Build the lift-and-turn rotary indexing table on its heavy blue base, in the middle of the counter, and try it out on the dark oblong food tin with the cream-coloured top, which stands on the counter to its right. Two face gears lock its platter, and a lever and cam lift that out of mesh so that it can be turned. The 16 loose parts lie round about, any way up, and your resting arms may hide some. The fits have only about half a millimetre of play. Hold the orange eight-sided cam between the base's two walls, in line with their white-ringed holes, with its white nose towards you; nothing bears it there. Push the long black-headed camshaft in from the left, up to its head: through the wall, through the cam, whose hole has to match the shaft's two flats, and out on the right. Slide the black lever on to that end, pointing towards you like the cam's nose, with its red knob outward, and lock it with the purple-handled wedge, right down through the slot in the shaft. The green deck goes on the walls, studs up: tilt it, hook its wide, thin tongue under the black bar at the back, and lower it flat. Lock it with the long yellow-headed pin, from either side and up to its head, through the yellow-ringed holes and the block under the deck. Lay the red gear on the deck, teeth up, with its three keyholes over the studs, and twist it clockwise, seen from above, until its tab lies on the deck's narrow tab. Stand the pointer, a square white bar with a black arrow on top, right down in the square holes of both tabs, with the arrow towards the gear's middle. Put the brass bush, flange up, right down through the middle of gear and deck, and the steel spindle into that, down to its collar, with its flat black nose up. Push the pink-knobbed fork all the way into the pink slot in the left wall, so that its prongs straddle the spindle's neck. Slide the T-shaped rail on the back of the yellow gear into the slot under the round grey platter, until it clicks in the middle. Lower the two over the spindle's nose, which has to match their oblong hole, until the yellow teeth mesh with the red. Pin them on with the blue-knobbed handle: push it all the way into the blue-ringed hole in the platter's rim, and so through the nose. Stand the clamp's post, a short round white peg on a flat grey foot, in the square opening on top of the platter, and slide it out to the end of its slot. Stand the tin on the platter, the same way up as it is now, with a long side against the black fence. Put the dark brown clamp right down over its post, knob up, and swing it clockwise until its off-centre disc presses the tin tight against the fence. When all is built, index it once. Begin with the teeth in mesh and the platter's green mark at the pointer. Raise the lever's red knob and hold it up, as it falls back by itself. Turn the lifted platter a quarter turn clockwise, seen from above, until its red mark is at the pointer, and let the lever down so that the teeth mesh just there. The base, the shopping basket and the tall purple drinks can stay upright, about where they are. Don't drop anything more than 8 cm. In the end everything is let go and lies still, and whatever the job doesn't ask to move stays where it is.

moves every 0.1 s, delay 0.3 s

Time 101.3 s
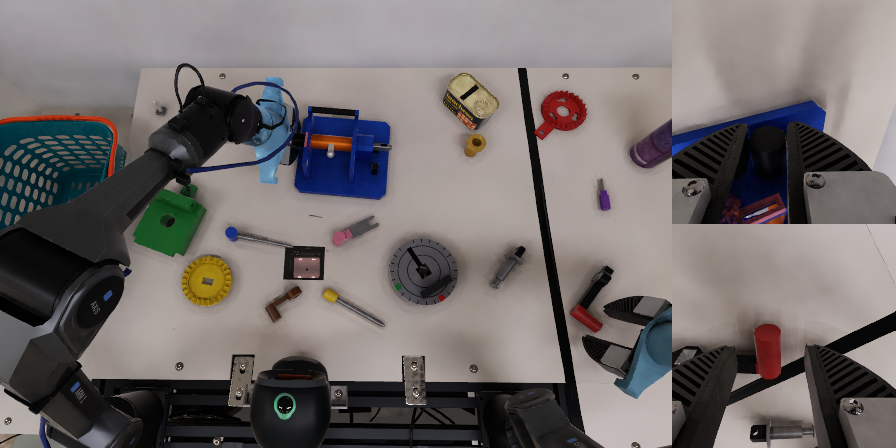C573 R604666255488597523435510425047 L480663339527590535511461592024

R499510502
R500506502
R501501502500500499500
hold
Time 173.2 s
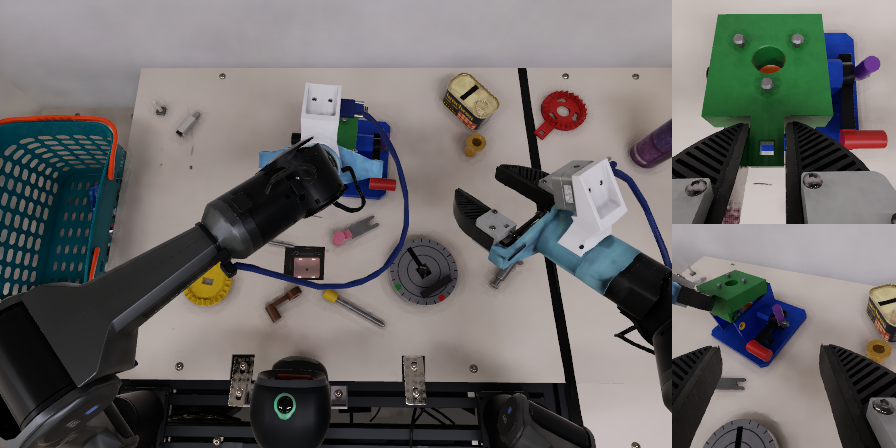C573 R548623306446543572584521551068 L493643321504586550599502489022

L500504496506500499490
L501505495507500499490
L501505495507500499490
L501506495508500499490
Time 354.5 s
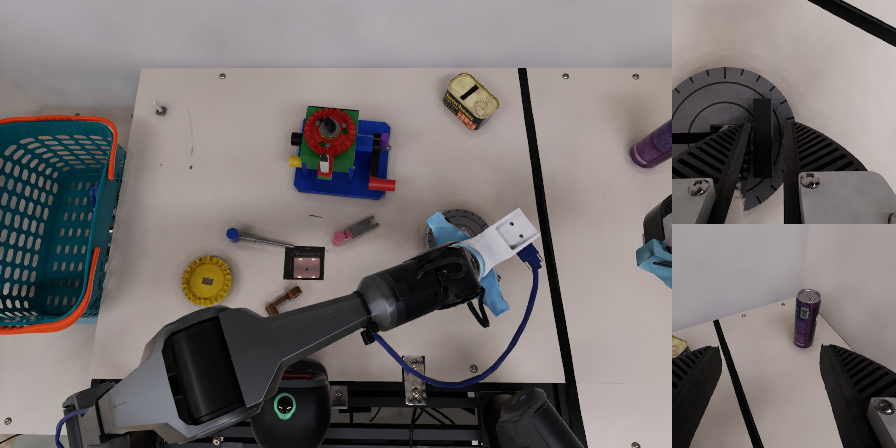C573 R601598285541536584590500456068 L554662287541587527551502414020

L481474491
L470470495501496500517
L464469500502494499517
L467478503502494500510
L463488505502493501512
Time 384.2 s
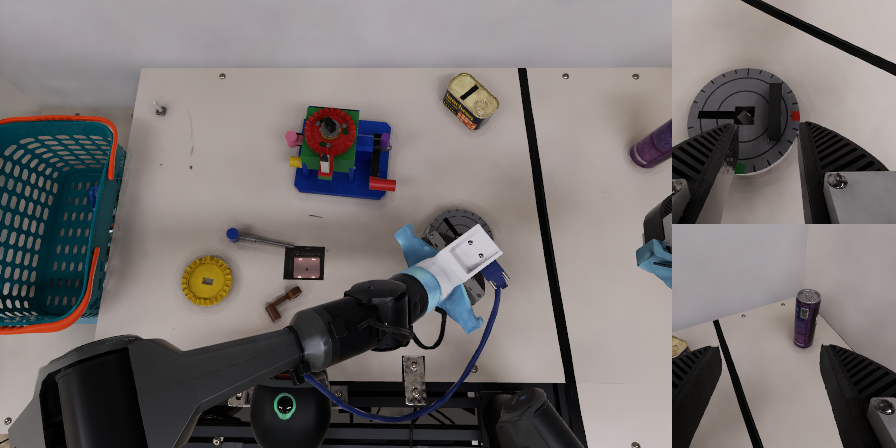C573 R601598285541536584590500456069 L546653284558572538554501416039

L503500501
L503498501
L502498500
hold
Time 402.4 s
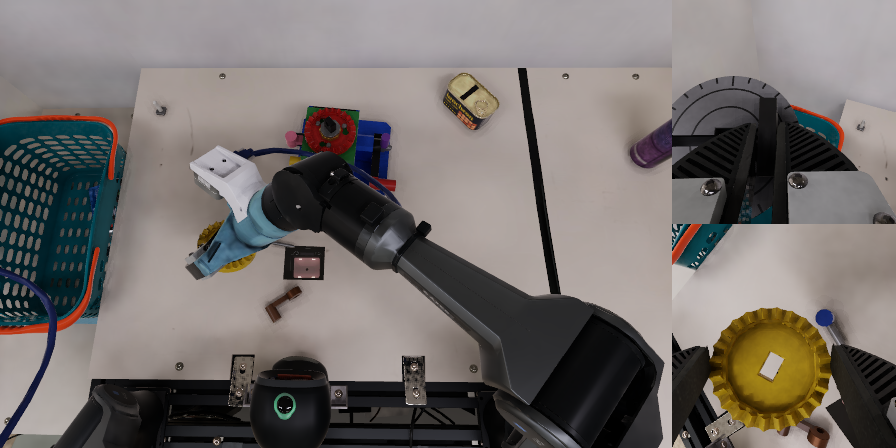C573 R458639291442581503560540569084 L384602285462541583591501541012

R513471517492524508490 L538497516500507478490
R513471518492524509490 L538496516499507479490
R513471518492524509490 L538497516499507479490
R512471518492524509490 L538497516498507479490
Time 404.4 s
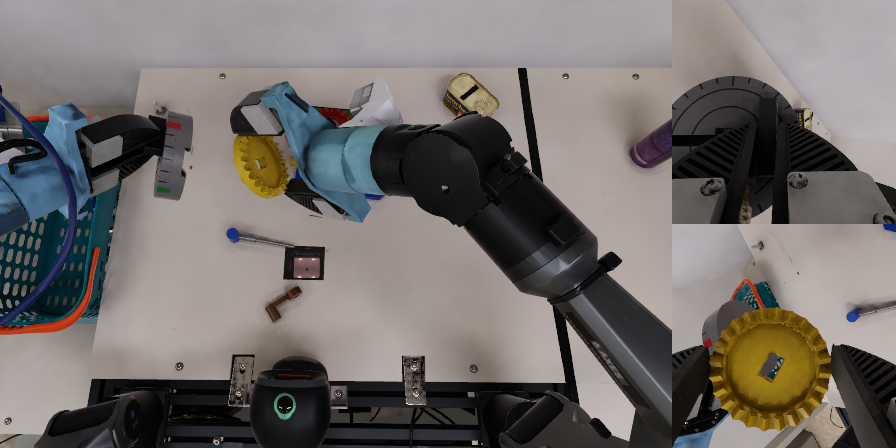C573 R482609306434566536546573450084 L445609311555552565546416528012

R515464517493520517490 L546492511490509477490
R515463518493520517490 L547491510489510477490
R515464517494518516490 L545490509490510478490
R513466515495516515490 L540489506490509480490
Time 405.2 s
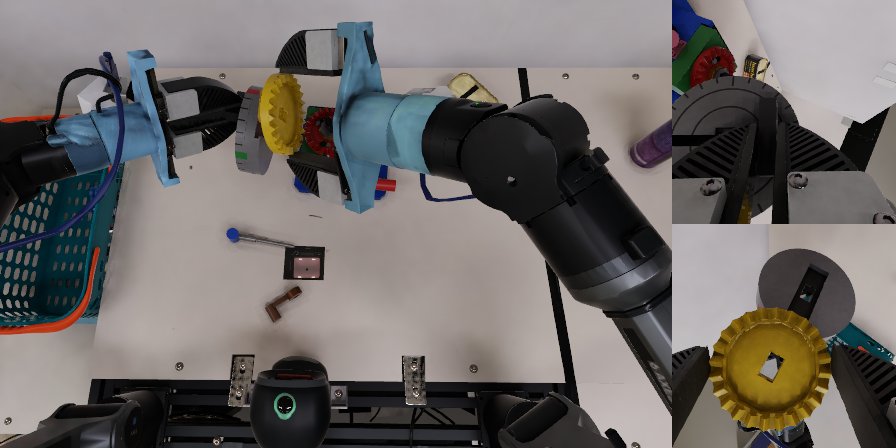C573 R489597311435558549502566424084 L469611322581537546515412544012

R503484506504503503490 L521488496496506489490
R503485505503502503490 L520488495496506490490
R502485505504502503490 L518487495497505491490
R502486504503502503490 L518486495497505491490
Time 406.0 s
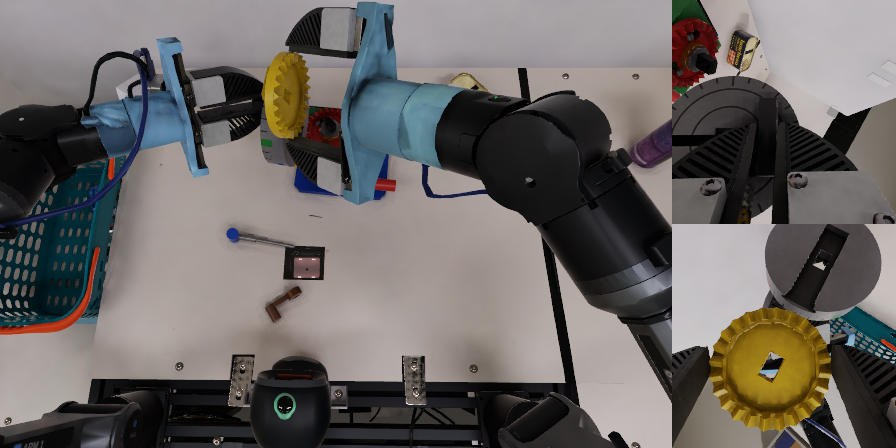C573 R491592313434554553493565425084 L477612325587530540506415552012

L510486491500504494490
L509486491500504494490
L509486490500504495490
L508489491500504496490
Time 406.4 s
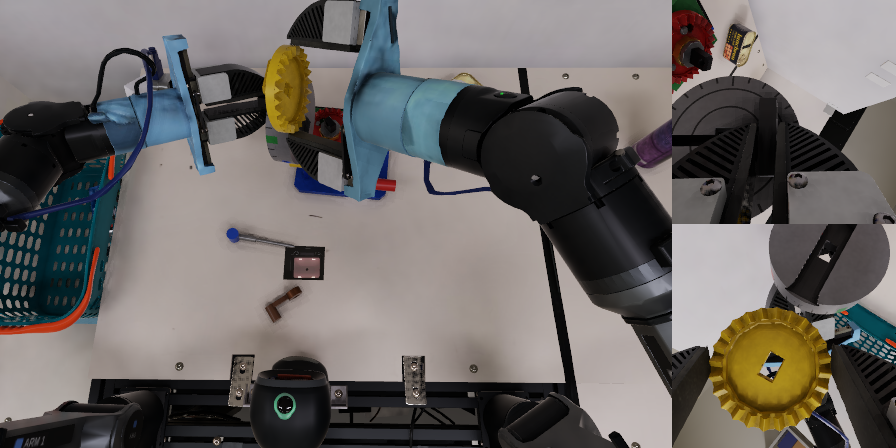C573 R491591313434553554492566425084 L478612326588529539504416553012

L505492494500503497490
L502494497
L500496499
hold
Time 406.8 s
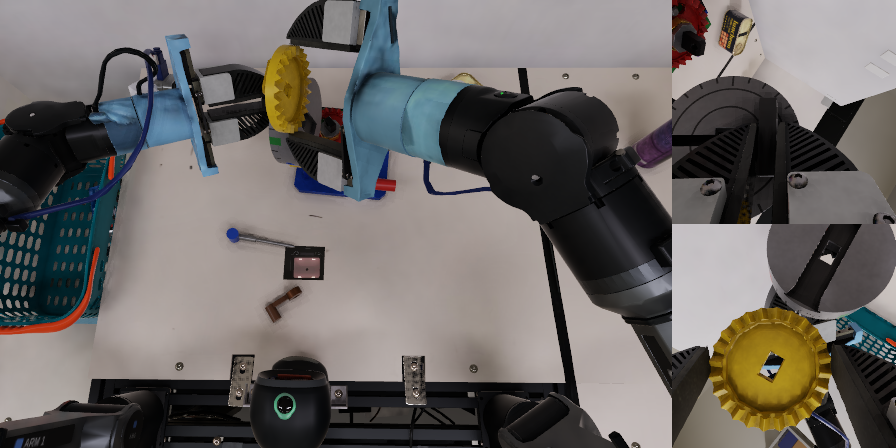C573 R491591313434553554492566425084 L480610324590525536502416554012

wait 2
R500504499
R500507499
R500510499499499500490
R500511499
R500507500
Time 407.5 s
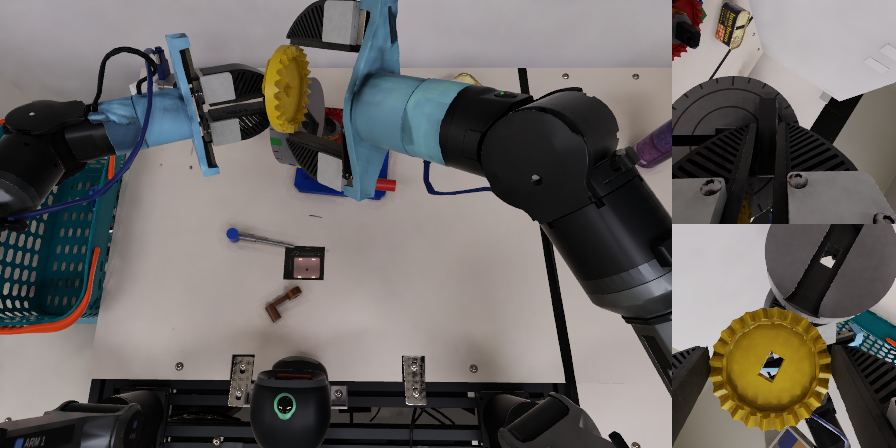C573 R491591313434553554492566425084 L481609324591524535502416554012

R501506501
R502506502500501500490
R502506502
R503501503501502500490
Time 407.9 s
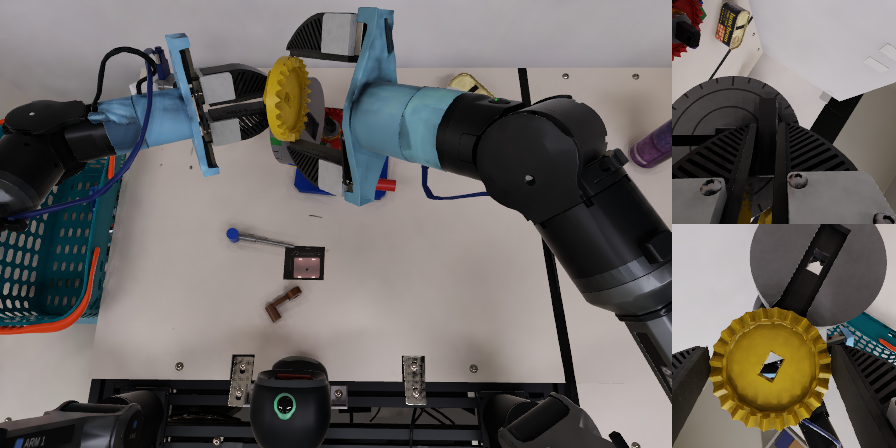C573 R490595313434554552493565424084 L481608324591524535502416554012

R503497505
R503497504
R502498503
R501499502
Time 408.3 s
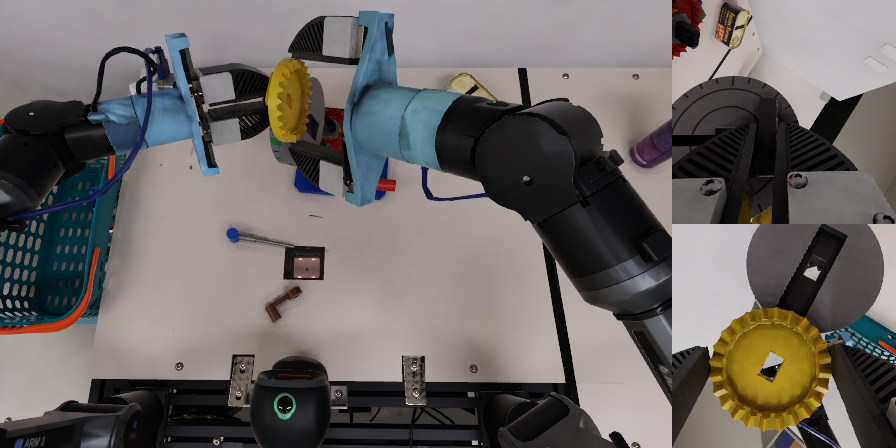C573 R491596313434554552493564424084 L481608324591524535502416554012

R501499502
R499501503
R496502504
R494503505
R493504506
R495502502
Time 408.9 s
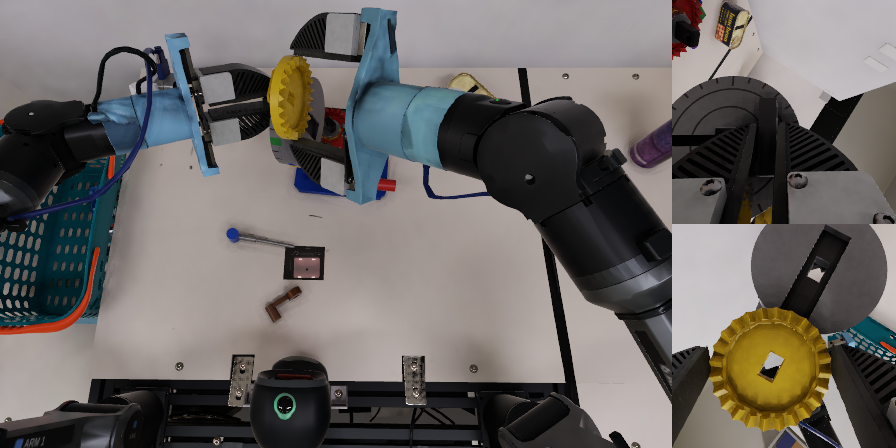C573 R491595314434554553492565424084 L481608324591524535502416554012

R498500499
R499502500
R499505501
R499508503499501500490
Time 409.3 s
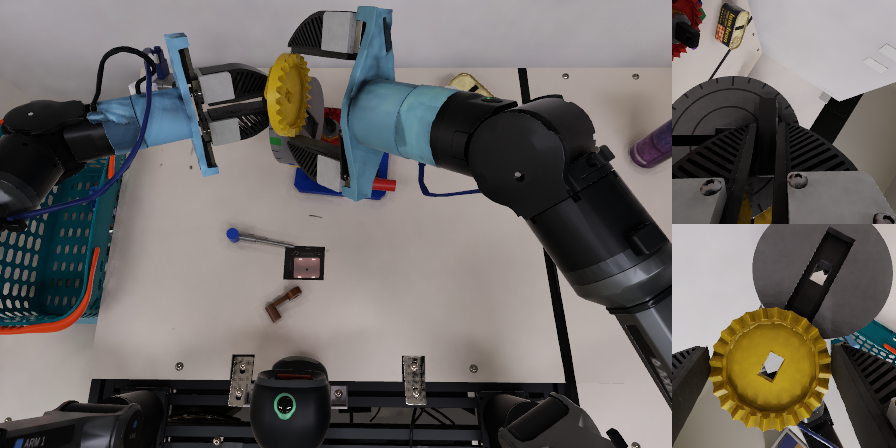C573 R490596315435554553492565424084 L480608324591524535502416554012

R499508502
R500504500500500500490
R500501499
hold
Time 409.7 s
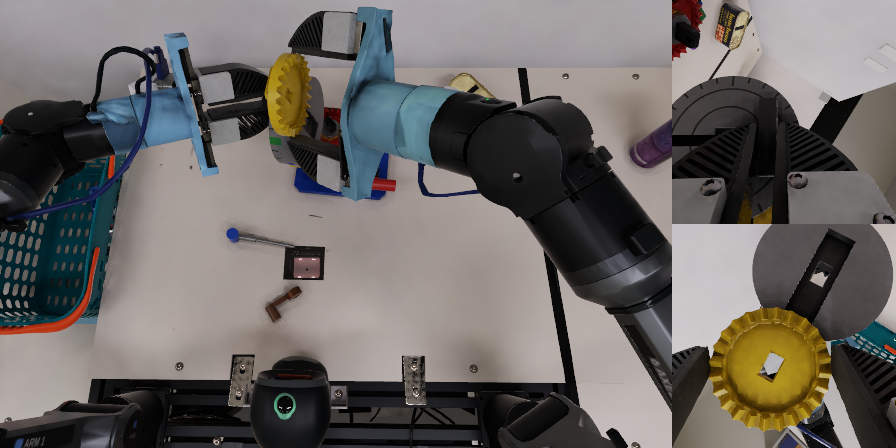C573 R491596315435554554492565425084 L480608324591524535501416554012

R501504499
R502507500
R502507500
R502508500
R502508500
R502507500
R502508500
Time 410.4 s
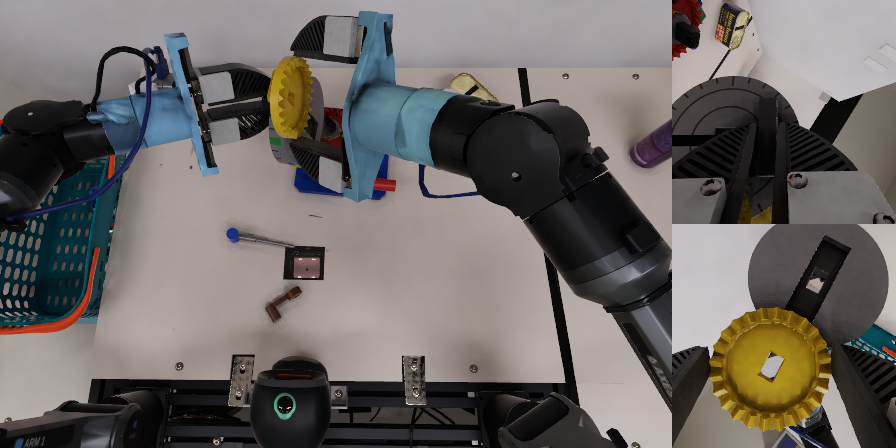C573 R491598315435554553492565424084 L480608324591524535501416554012

R502509500
R502508500
R502506499
R501503499
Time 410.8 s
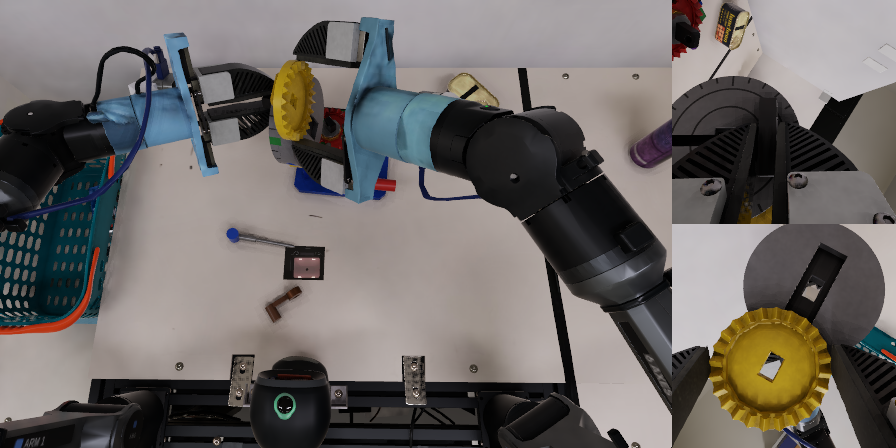C573 R491600316435554553492565424084 L480608324591524535501416554012

R501502499
R501502499
R501502499
R501502499
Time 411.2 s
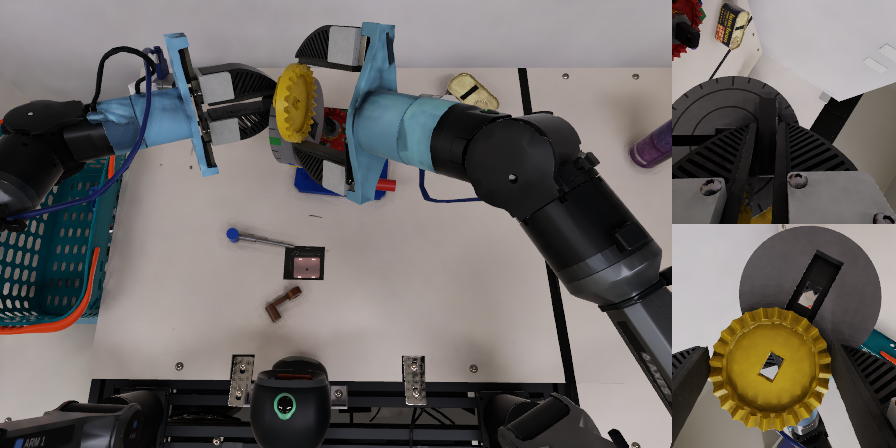C573 R492601316435554553492565424084 L480608324591524535502416554012

R501502499
R501502499
R500502499
hold
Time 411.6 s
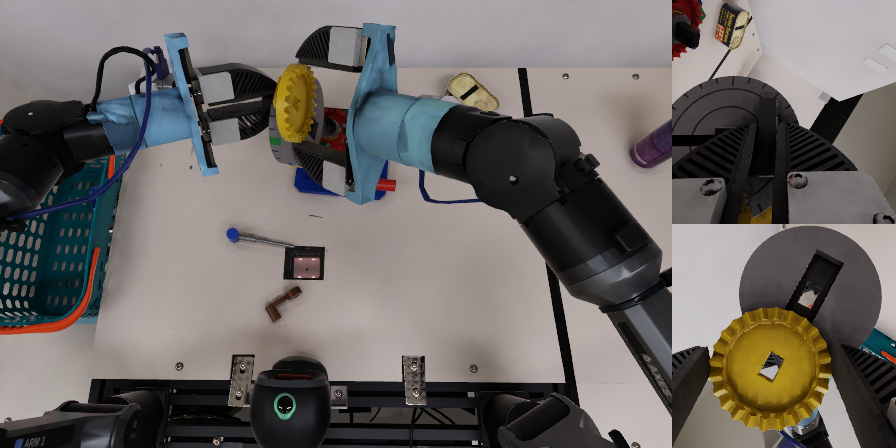C573 R492601316435553554491565425084 L480608324591524535502416554012

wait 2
R501504500
R501507501
R502508501
R501508501
R501509501
R501508501
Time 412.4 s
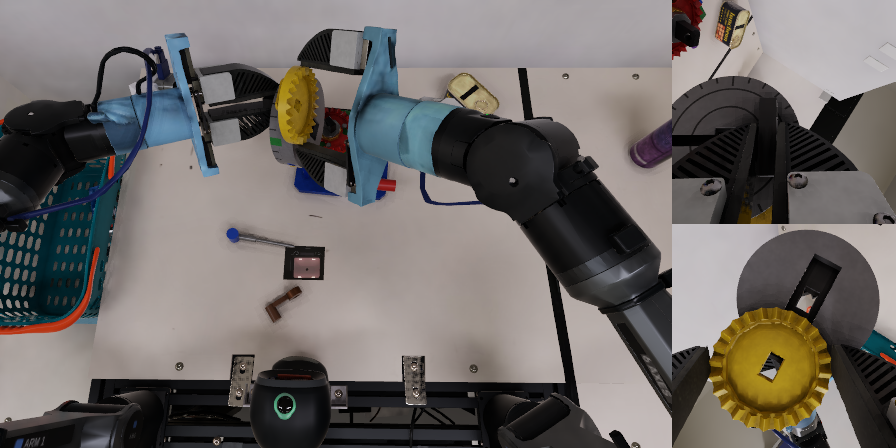C573 R492602316435554554492565425084 L481608323591524535502416554012

R501509502
R500509502
R500510502
R499511502499500499490
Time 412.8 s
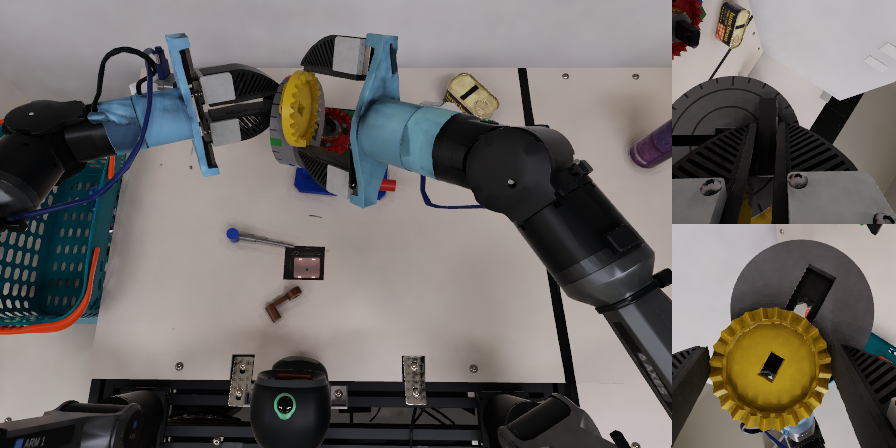C573 R493605316435553554491565425084 L481608323591524535502416554012

R499512503
R499510502
R499512503
R500514503
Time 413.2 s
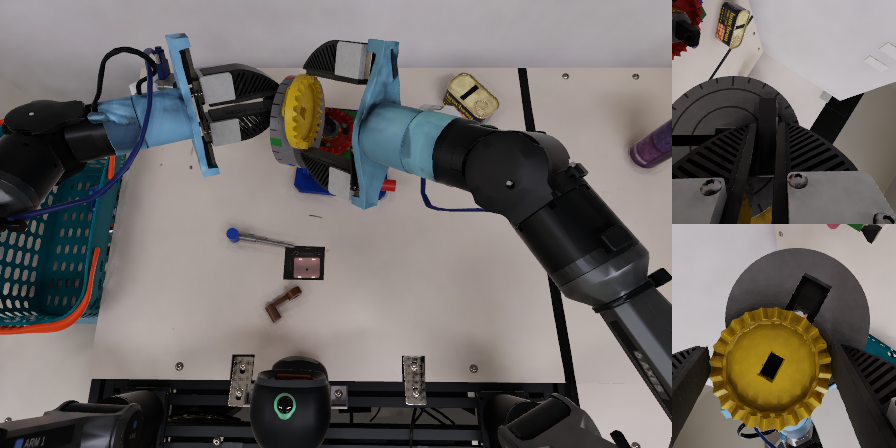C573 R493606316435553554491566425084 L481608323591524535502416554012

R500514503
R500515503
R500515503
R500514503
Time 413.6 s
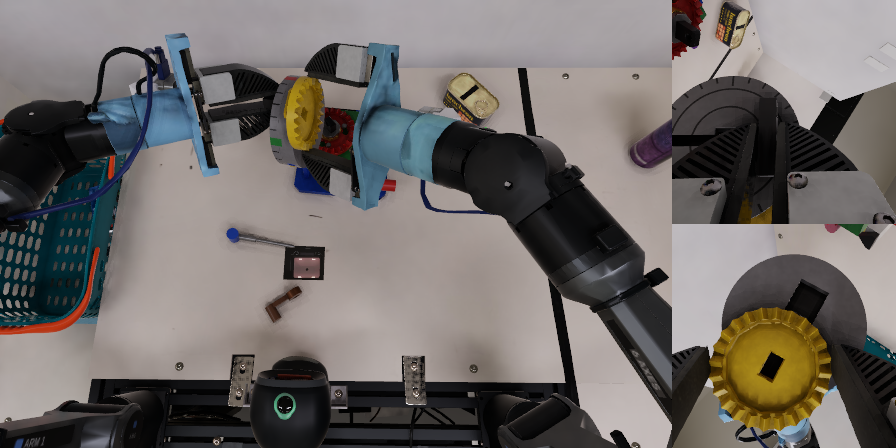C573 R494608317435553554491566425084 L481608323591524535502416554012

R501516503
R501519503497500498490
R502520503497500498490
R502522503497500498490
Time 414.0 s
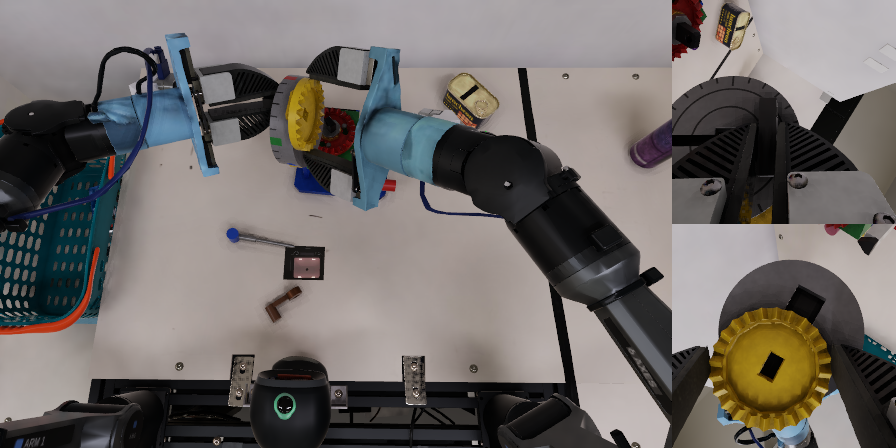C573 R494609317434552555491566426084 L481609324590524535502416554012

R503524503497500497490
R502519503498500498490
R501518503
R501519503
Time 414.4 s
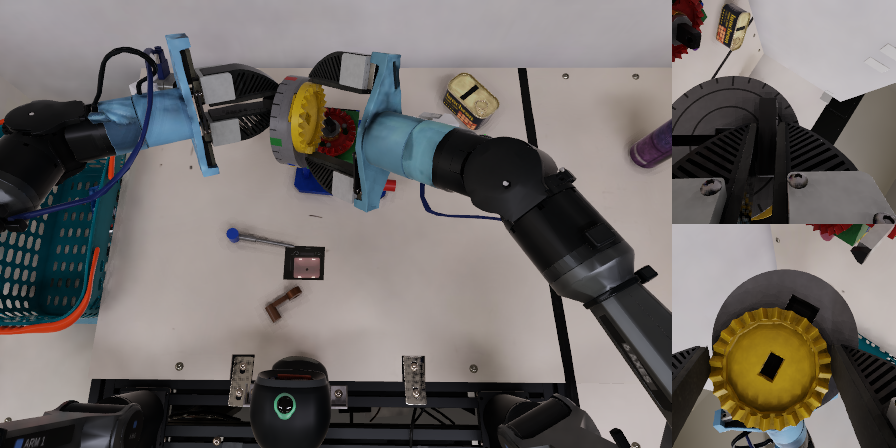C573 R494612318435553554490566425084 L481609324590525535502416554012

R501519503
R502518503
R502518503
R501518503
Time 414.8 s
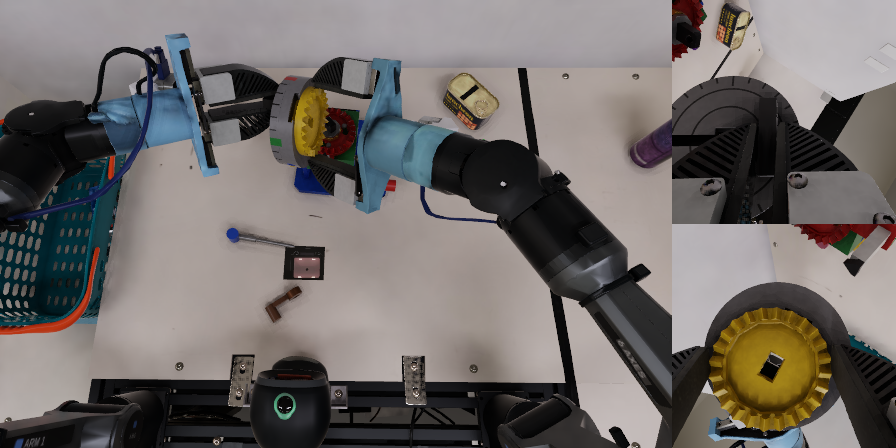C573 R495614318435553554490566425084 L481609324590524535502416554012

R501518503
R502519503
R502521503498499498490
R503523504497500498490
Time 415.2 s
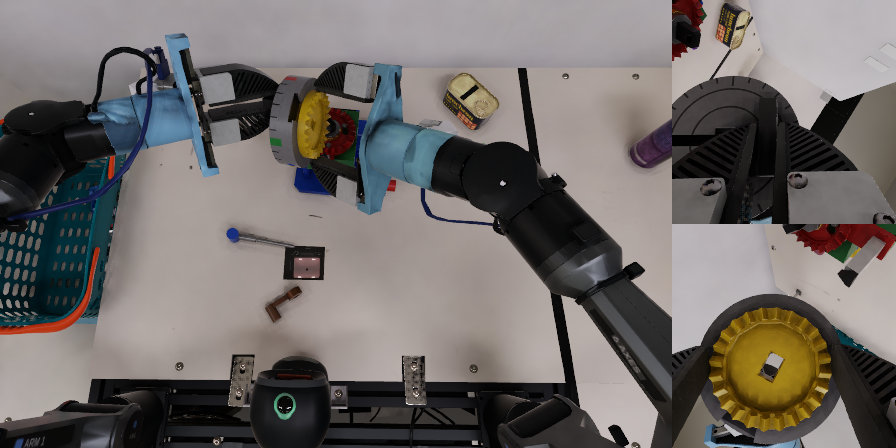C573 R495617318435553554491566425084 L481609324591524535502416554012

R504525504497500497490
R505527504497500497490
R505528504497500496490
R506530504497500496490
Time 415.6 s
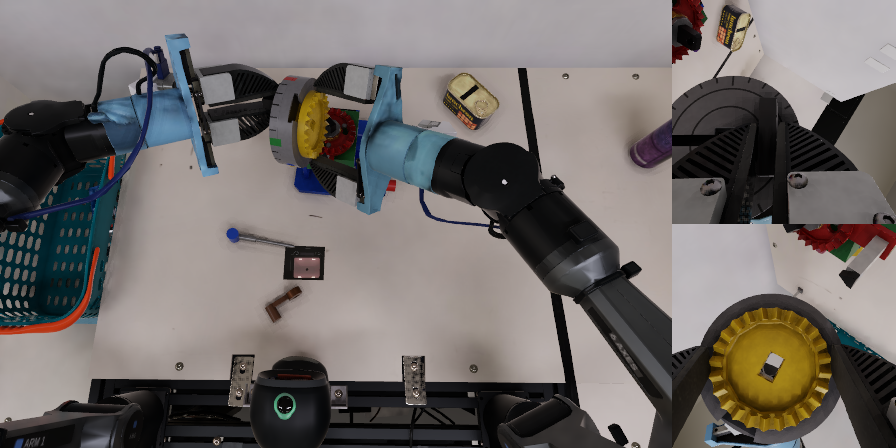C573 R495617319433551555490566426084 L480609324590525535503415553012

R507531504497500496490 L501498500
R507533505497500495490 L501497499
R508535505497501495490 L501497499
R509536505496501495490 L501496499
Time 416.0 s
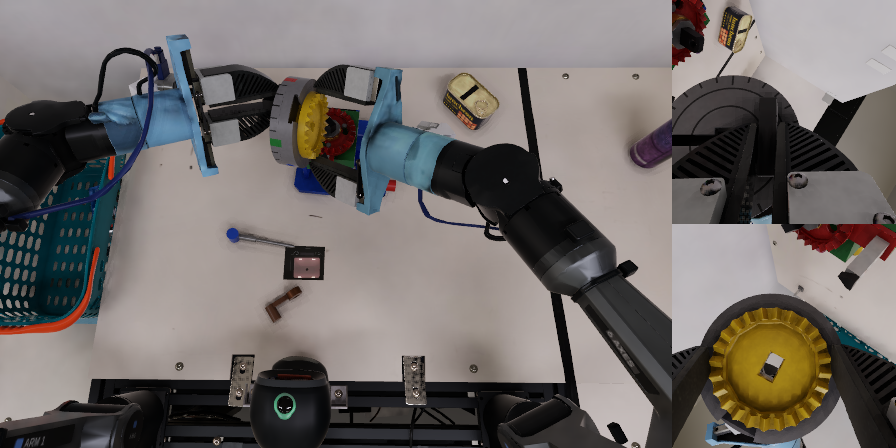C573 R495618319432549554489566426084 L480609324590525535503415553012

R510537505496501494490 L501496499
R510539506496501494490 L501495500
R511541506496501493490 L501495499
R512543506496501493490 L500495499
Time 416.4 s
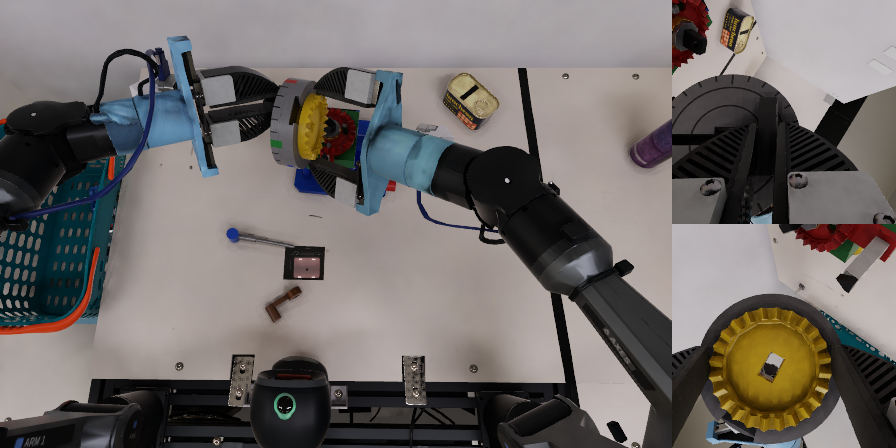C573 R495619319431548554488566426084 L480610324590526535504415553012

R512538505496501493490 L501495499
R512535504497501493490 L501495499
R512533504497501492490 L501495498
R511531503497501492490 L501495499
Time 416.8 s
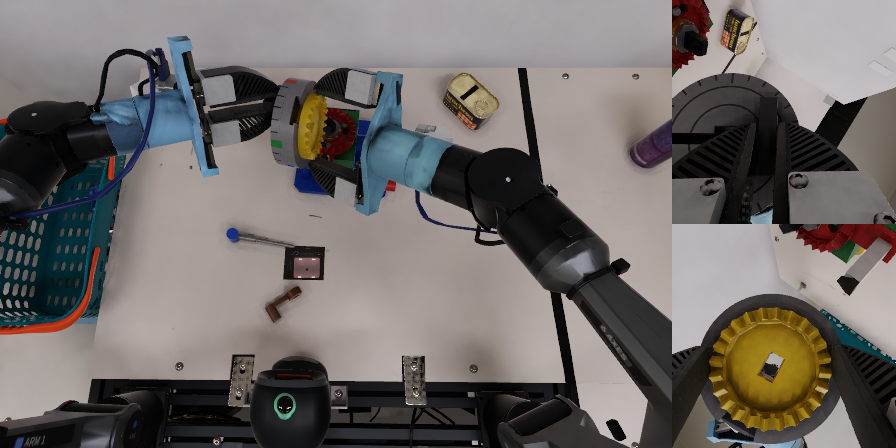C573 R494620320430546555487567427084 L480610324590526535504416553012

R509528502497501492490 L501496499
R508526502497500493490 L501496499
R506524501497500493490 L500496500
R505523501497499493490 L500497500
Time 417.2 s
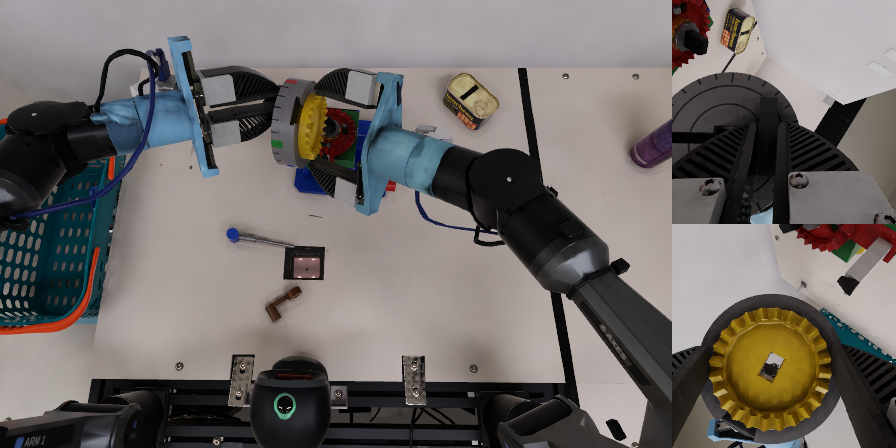C573 R495620319430546555487567427084 L480610324590526535503416554012

R505523501497499493490 L500497500
R504521501498499493490 L500497500
R503519500498499493490
R503519500497499494490
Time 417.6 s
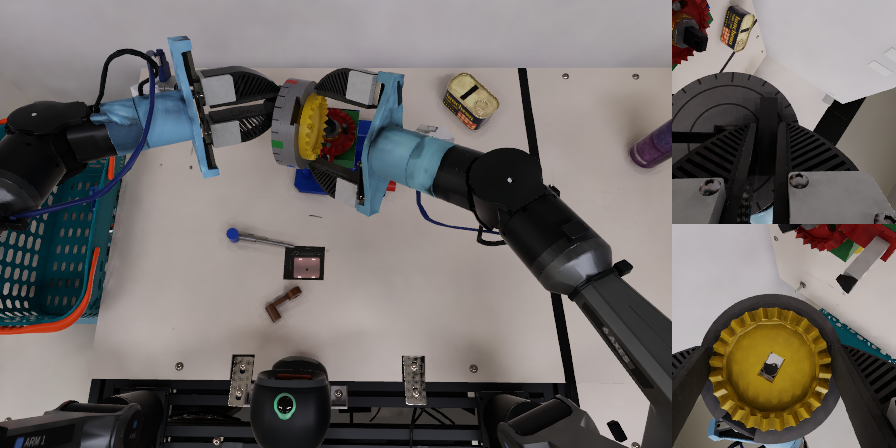C573 R495619319430547554487566426084 L480610324590525535503416555012

R502518499497499494490
R501516498497499494490
R501516498497499494490 L500502500
R500515498497499495490 L499503501
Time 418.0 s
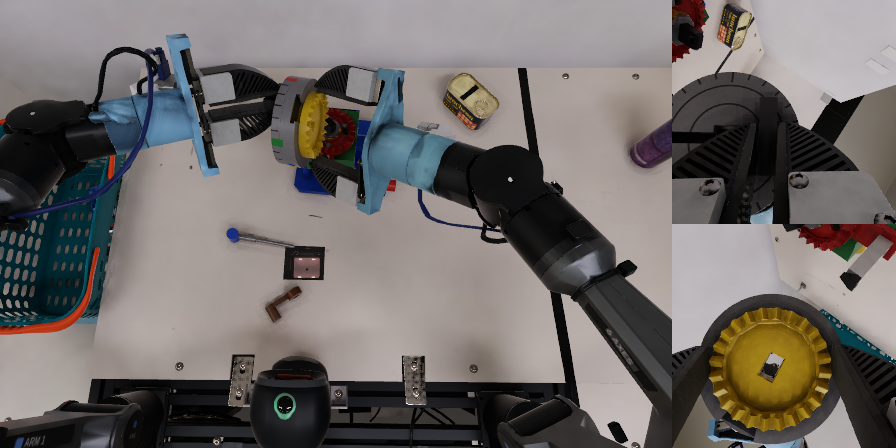C573 R495618319431548555488567427084 L480609324590525535502416555012

R500513498497499495490 L499504501
R499513498497499496490 L499504501
R499511497497499496490 L499504502
R498509497497499496490 L499505502
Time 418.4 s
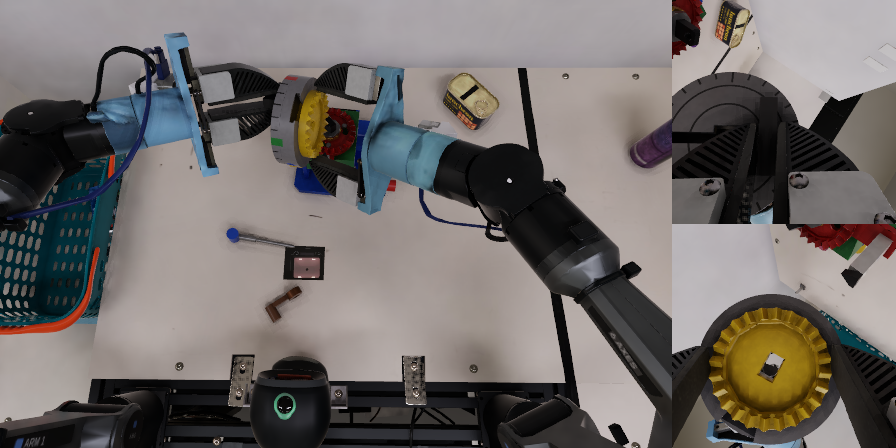C573 R495617319432549555489567426084 L481608323591524535501416554012

R498509497497499497490 L499505502
R497507497498498497490 L499505502
R497505496498498497490 L499505502
R497504496498498498490 L499505502
